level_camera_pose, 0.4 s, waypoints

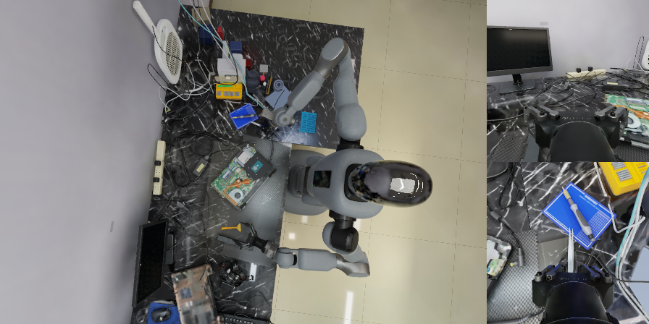R 110 1403 327, -29 95 9, 37 3 93, 21. L -44 1290 -284, -88 27 40, 41 0 91, 102. Camera 1419, 0 100 7, 100 0 0
R528851332471595509537503593021 L489822179412527540541500591102

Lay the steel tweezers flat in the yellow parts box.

R527852332471595509537502593021
